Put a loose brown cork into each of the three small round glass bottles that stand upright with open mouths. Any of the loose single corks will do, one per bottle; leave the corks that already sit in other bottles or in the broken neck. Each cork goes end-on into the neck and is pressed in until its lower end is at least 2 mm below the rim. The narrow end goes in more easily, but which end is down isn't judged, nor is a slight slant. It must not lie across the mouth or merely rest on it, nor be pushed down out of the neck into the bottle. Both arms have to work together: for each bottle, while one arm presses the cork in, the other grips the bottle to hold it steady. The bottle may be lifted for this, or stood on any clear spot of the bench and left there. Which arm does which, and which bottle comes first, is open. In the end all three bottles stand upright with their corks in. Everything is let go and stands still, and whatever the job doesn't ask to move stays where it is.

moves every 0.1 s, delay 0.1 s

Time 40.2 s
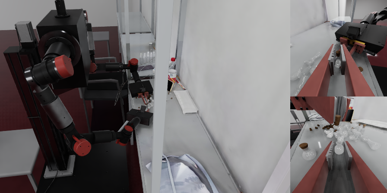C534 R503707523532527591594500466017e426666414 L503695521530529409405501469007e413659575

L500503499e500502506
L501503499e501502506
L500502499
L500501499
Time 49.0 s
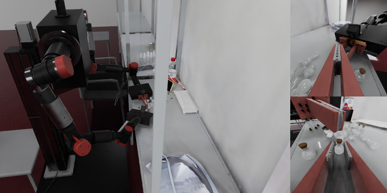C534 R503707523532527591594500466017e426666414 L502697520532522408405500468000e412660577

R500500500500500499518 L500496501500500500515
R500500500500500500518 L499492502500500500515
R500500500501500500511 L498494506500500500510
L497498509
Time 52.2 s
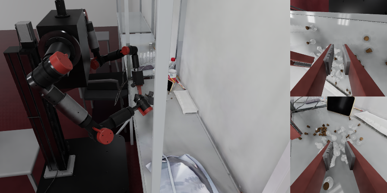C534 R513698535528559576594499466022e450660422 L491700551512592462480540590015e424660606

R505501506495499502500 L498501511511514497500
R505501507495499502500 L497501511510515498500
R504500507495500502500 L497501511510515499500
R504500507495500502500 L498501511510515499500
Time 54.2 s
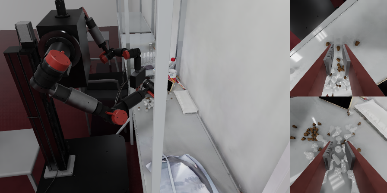C534 R521699542524574563594499465022e462650437 L488704565500600500545500589015e440650612

R498502501 L499503501
R499502501
R499502502 L500502500
R499502502 L500502500
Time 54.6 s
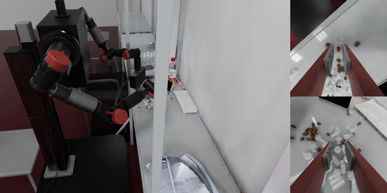C534 R521700543524574563594499465022e462650438 L488705565500600500545500589015e440650612

R499502501 L500502501
R499502501
R498502501 L500502500
R498502501 L500503500
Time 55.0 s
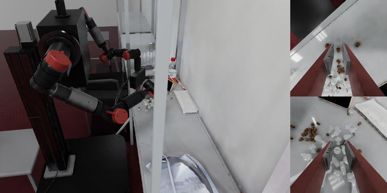C534 R521700543524574563594499465022e462650438 L488706565500600500546500589015e440650612

R498503500 L500502500
R498503500 L499502500
R498502500
R498501501
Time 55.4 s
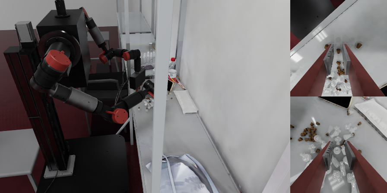C534 R522700543524574563594499465022e462650438 L488706565500600500546500589015e440650612

R498501501
R498501500
R498501500
hold
hold
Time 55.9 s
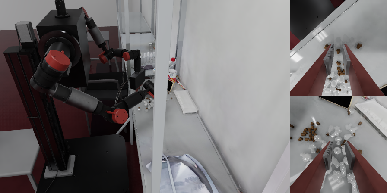C534 R521701543524574563594499465022e462650439 L487707565500600500546501589015e440650612

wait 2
R499503501 L501502499
R498505502 L501505498
R498506502 L500505498500499500500
R498506502 L500505499
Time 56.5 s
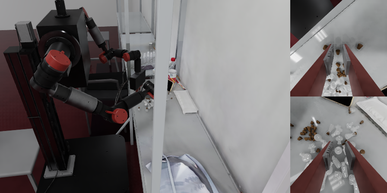C534 R521702544524574563594499466022e462650439 L488708565500600500545500589015e439650612

R499506501 L500505499
R500507501 L500505499500499500500
R500504501 L500503500
hold
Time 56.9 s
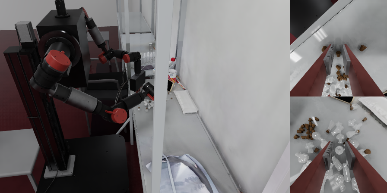C534 R520705544524574563594499466022e461650440 L488710565500600500545500590015e439651612

R500500500499500500485 L500500500500500500491
R500500500499500500485 L500500500500500500491
R500500500500500500494
hold
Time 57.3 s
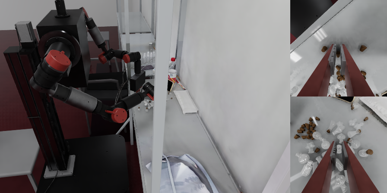C534 R520705545523574563594499466009e461650440 L488710565500600500544500590007e439651612

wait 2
R502495499 L501495500
R505489497 L502490500
R504492498 L502492500
R502491499 L501491500
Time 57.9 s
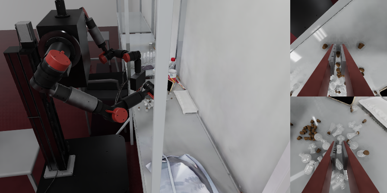C534 R521702545523574563594500466009e462650440 L489708565500600500544500590007e440650612

R500488500 L500488500
R500487500 L500487500
R500493500 L500493500
hold
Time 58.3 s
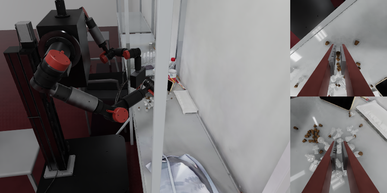C534 R520698545523574563594500466009e463649439 L489704565500600500544500590007e441649612

hold
hold
R499500494 L502498495498496499500
R497500489 L505496490496493499500
R496500487 L506496488496492499500
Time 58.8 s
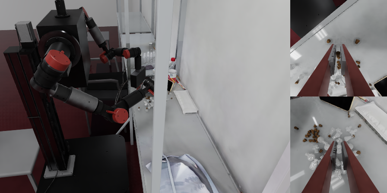C534 R520698543523574563594499466009e463650438 L489703563501600498541502591007e441649611

R496501487 L505497489496492499500
R496501487 L505497489493489499500
R497500487 L505496489492485499500
R497500487 L505497489491485499500
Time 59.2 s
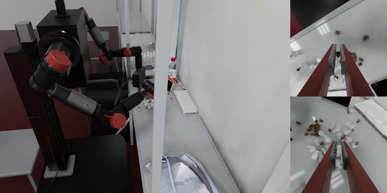C534 R519698537523574563594499466009e461653432 L492701558503599489522510597007e439651608

R496501487 L505497489491485499500
R496500487 L505498489491484500500
R496500487 L505498488490485501500
R496501487 L506498488490485501500
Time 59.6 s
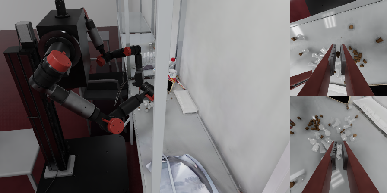C534 R517698532523574563594499466009e459655428 L494700553507597477502523597007e434654606

R496501487 L506499488491485502500
R496500487 L505499489490486502500
R496500487 L506498488490486502500
R496500487 L505499488490485503500
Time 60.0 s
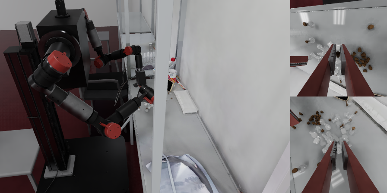C534 R515698526523574563594499466009e457657423 L496699548511593465479537591007e430657603

R496501487 L505499488489485504500
R497501487 L505499489489486504500
R496502487 L506498488489487504500
R496505488 L505498488490487505500
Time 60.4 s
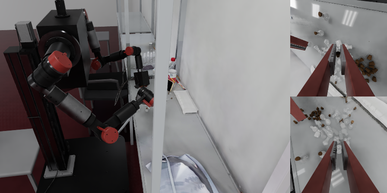C534 R514698520523574563594499466009e455658418 L500698543516586452455550574007e425659598

R497507489 L505498488489487506500
R498510493 L506499489489487506500
R499512496 L506499489489487506500
R499510498 L504499490491490505500
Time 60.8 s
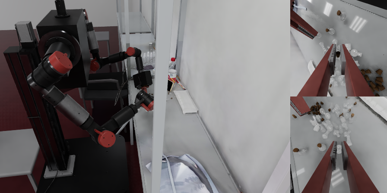C534 R513701517523574563594499466009e453659415 L502697538519580443439555557007e422660593

R500507500 L503499493493493503500
R500505500 L504499492491492505500
R499504500 L505498489489489507500
R500504500 L506497488488489508500
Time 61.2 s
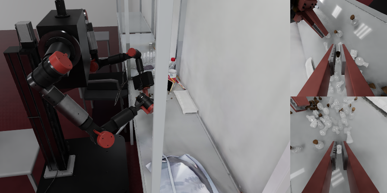C534 R513704516524574563594499466009e452660414 L504697535521573435428556540007e420660589

R500503500 L505498488488489508500
R500501500500499500531 L506498489488489508500
R500501500500499500531 L505499488488490509500
R500500501506500498522 L506498488488491509500
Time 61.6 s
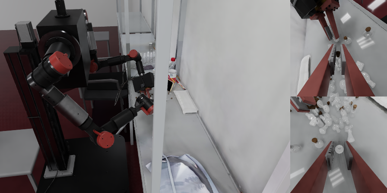C534 R512705516523574563594499467030e450660413 L506696529525562426415550514007e418660583

R500500501513500496510 L506498488488491509500
R500501500514501496500 L506498489487491510500
R500501499514501496500 L506497489487491510500
R500501500514500496500 L506498489488492510500
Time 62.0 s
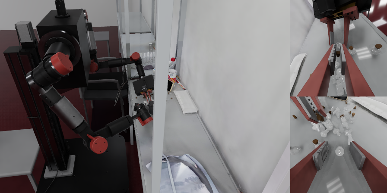C534 R513704517527558577594499467040e444662409 L509695524527551418407537493007e418659579

R501501500513501496500 L505498489488493509500
R500500500508501498500 L504498494493496505500
R499500500508500499500 L503498494494497505500
R500500500510500497500 L504498492491495508500
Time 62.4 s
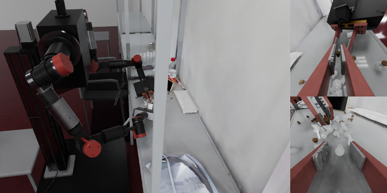C534 R513704517530544585595499467040e437664407 L510695520528543414405525481007e419658577

R500500500509501498500 L504498493491496507500
R499500500508501498500 L503499494493497506500
R500500501508500498500 L504499494493497506500
R500500501508500499500 L503499494493497505500
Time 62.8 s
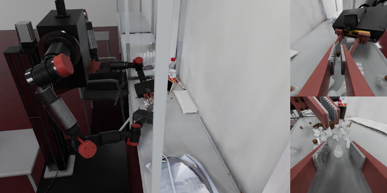C534 R513705517532534589594498467040e433665409 L512694518529536411404513474007e421657576

R500500500507501499500 L503500495494497505500
R499500501504500499500 L502500497497499503500
R500501501 L501500498498499502500
R500501500 L501502497498499502500
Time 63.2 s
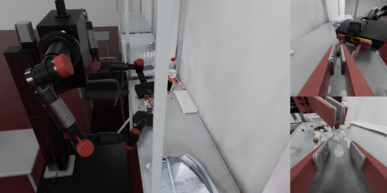C534 R513706517532526591594499467040e431665413 L513694516530531410405505470007e422656576

R500502500 L502502497498499502500e502501506
L502502498497499502500e502501506
R500501500 L501502498498500502500
R500501500 L500502498499500502500
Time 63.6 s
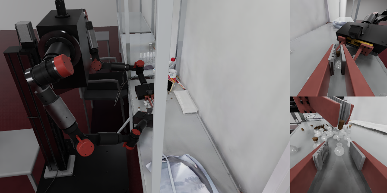C534 R513706517532526591594499467040e431665413 L513695514530529409405501469007e422656576

L501501499
R500501500 L501502500499500500500
L500502500
R500501500 L500502500
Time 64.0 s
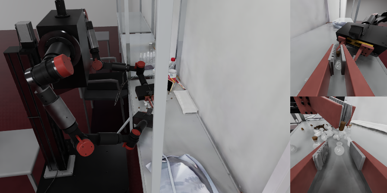C534 R513707517532526591594499467040e431665414 L513696514529528409405499469007e423656577

L500502500499500499500
R500501500 L500502500
R500502500 L501502500
L500502500
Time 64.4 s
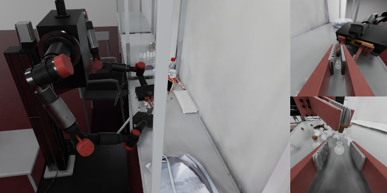C534 R513707517532526591594499467040e431665414 L513697514529527408405500469007e424656577

L500502500
R500501500 L500503501499500500500
L500503501
hold
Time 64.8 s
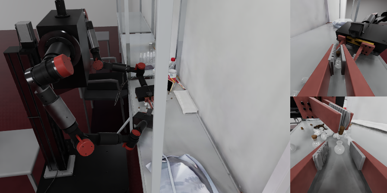C534 R513708517532526591594499467040e431665414 L513698514529526408405499469007e424656578

R500501500500500500470
R500501500500500500470
R500501500500500501479
R500500500500500500491
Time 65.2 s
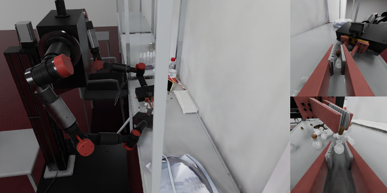C534 R513708517532526591594500466017e431665414 L513698514529526408405499469007e424656578

R500500500500500500493
R500501500500500501493
R500500500500500500493
hold
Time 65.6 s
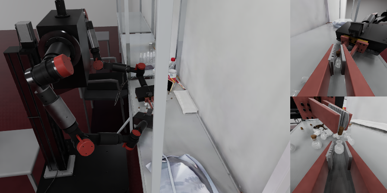C534 R513708517532526591594500467017e431665414 L513698514529526408405499469007e424656578

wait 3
L500501499
L500503499499500499500
L500503500
L499502500
L499502500499500500500
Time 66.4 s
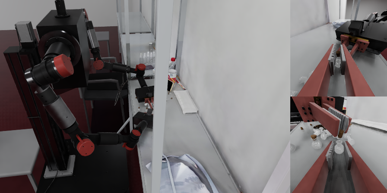C534 R513708517532526591594500467017e431665414 L513699514530525408405500469007e425656579

L500502500
L500502500
L500502500
L500502500
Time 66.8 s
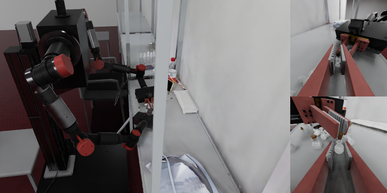C534 R513708517532526591594500467017e431665414 L513700514530524408405500469007e425656579

L500503500499500500500
L500503500
L501502500
L501502500
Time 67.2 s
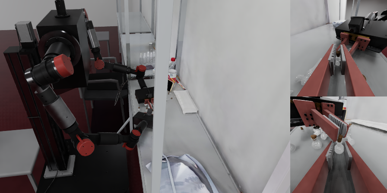C534 R513708517532526591594500467017e431665414 L513701514530523407405499469007e426655580

L500502500499500499500
L500502500
hold
hold
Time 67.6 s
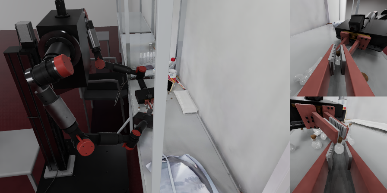C534 R513708517532526591594500466017e431665414 L513702514530522407405500469007e426655580

hold
hold
L500500500500500500505
L500500499500500500505
hold
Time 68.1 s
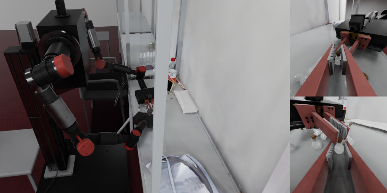C534 R513708517532526591594500466017e431665414 L513702514530522407405500469010e426655580

hold
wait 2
L497495498
L494490496
L495494496
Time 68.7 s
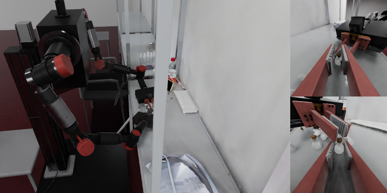C534 R513708517532526591594500466017e431665414 L513700514531522407405501469011e426656580

L498498499500500500488
L499500500500500501488
hold
hold
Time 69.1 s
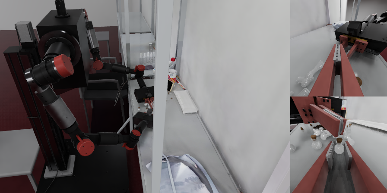C534 R513708517532526591594500466017e431665414 L512699514531522408405500468000e424656579

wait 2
L501502501
L502505502
L503505503
L503504503
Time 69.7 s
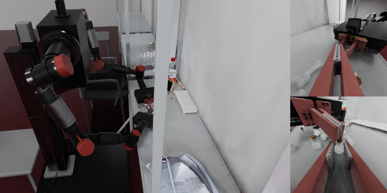C534 R513708517532526591594500466017e431665414 L512701514530523407405499470000e425656579

L502502502
hold
hold
L498499498
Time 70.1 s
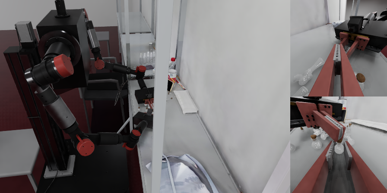C534 R513708517532526591594500466017e431665414 L512701514530523407405499470000e425656580

L496497496
L497492497
L499488499
L500491500
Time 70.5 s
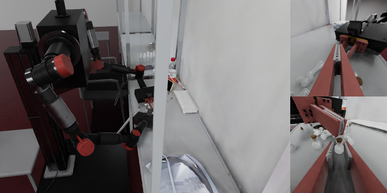C534 R513708517532526591594500466017e431665414 L512698514531522408405500468000e424656578

L500497500
hold
hold
hold
R500500500499500500518 L498496503500500500530
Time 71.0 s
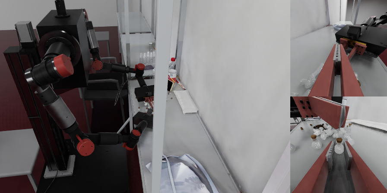C534 R513708517532526591594500466017e431665414 L513697514531522408405500468000e423656578

R500500500499500500518 L497491507500500500530
R500500500500500500510 L498493506500500500522
L499496503500500500510
R500494499 L499494503
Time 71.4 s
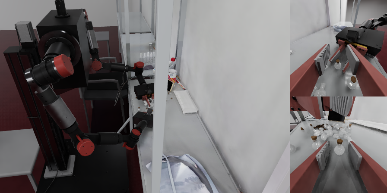C534 R513707517532526591594500467034e431665414 L512693516531522407405500468029e421657577

R499489498 L498492503
R499487497 L498491503
R499490497 L499493503
R499491496 L499493502
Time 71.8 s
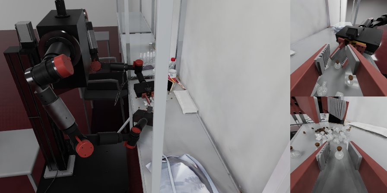C534 R513702516532526591594500467034e431665411 L511690517531522407405500468029e420657577

R498489496 L499491502
R498489496 L499491502
R498490494 L500491501
R498490492 L500491501
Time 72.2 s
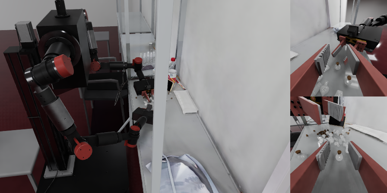C534 R512698515532526591594500466034e430665408 L511687518531522407405500468029e419657576

R497491493 L499492501
R498496497 L499496500
hold
hold
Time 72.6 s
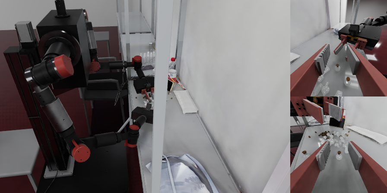C534 R511695512532526591594500467034e429665405 L511684518531522407405500468029e419657576

hold
hold
hold
hold
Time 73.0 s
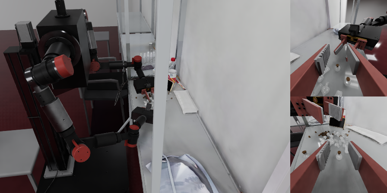C534 R511695512532526591594500466034e429665405 L511684518531522407405500468029e419657576

hold
hold
hold
hold
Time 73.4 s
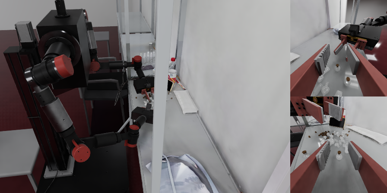C534 R511695512532526591594500466034e429665405 L511684518531522407405500469029e419657576

hold
hold
hold
hold
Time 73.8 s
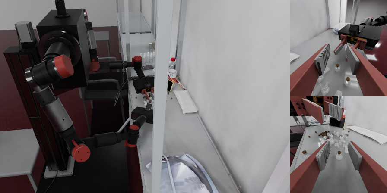C534 R511695512532526591594500466034e429665405 L511684518531522407405500469029e419657576

done
